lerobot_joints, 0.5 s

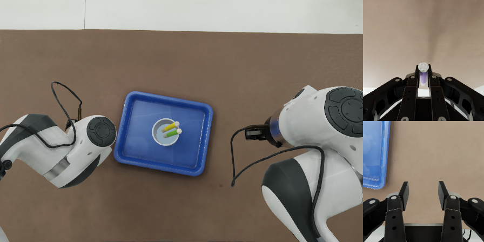R joints 26 -4 -6 -113 -1 108 18, 502 -219 227, 0 0 -100, 6 -100 0, 46. L joints -4 5 -19 -126 39 112 45, 492 380 71, -2 59 -80, -100 -6 -2, 15. Camera 444 12 865, 15 -2 -99, 0 -100 2
{"right_j1.pos": 25.7, "right_j2.pos": -4.4, "right_j3.pos": -5.7, "right_j4.pos": -112.6, "right_j5.pos": -1.4, "right_j6.pos": 108.4, "right_j7.pos": 18.0, "right_grip.pos": 52, "left_j1.pos": -4.0, "left_j2.pos": 5.2, "left_j3.pos": -18.6, "left_j4.pos": -126.5, "left_j5.pos": 38.6, "left_j6.pos": 112.0, "left_j7.pos": 45.2, "left_grip.pos": 18}

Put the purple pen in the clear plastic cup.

{"right_j1.pos": 25.7, "right_j2.pos": -4.4, "right_j3.pos": -5.7, "right_j4.pos": -112.6, "right_j5.pos": -1.4, "right_j6.pos": 108.4, "right_j7.pos": 18.0, "right_grip.pos": 52, "left_j1.pos": -4.8, "left_j2.pos": -4.9, "left_j3.pos": -19.6, "left_j4.pos": -119.0, "left_j5.pos": 6.0, "left_j6.pos": 112.1, "left_j7.pos": 63.0, "left_grip.pos": 0}
